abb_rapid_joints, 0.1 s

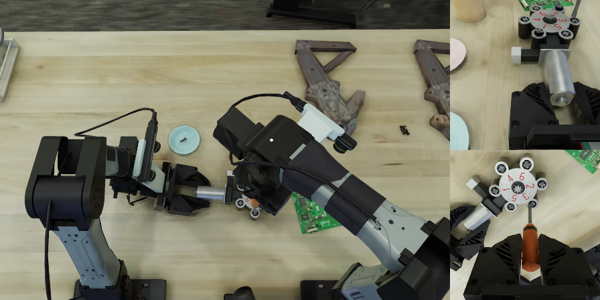R joints 46 90 82 -82 -1 88, 183 -48 135, -1 1 -100, -68 -73 0, 20. L joints -1 114 42 -31 72 103, 229 65 14, -8 -95 -30, -100 8 0, 29. Camera -14 7 893, 38 1 -93, 1 -100 -1
T_ROB_R: MoveAbsJ [45.6,90.0,81.6,-81.8,-0.8,88.4], vmax, fine, tool0;
T_ROB_R: g_MoveTo 19.8;
T_ROB_L: MoveAbsJ [-0.7,114.4,42.1,-30.8,72.1,103.5], vmax, fine, tool0;
T_ROB_L: g_MoveTo 28.7;

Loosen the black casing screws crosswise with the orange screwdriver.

T_ROB_R: MoveAbsJ [45.7,90.0,80.7,-81.5,-0.8,88.1], vmax, fine, tool0;
T_ROB_R: g_MoveTo 0.0;
T_ROB_L: g_MoveTo 0.0;
